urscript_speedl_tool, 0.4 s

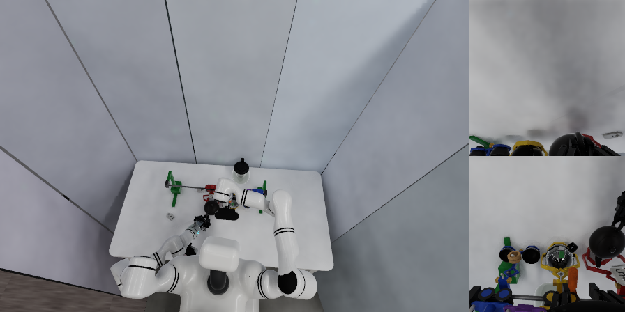R 5 1171 507, 8 94 34, -100 6 7, 30. L -116 1328 458, 29 71 65, -91 0 41, 8. Camera 1409, 2 84 54, 100 -3 0

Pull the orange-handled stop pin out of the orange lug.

speedl(in_tool([0.000, 0.000, 0.000, 0.00, 0.00, 0.00]), a=5) # right
rq_move(124) # right
speedl(in_tool([-0.041, 0.023, 0.042, 0.00, 0.00, 0.00]), a=5) # left
rq_move(255) # left
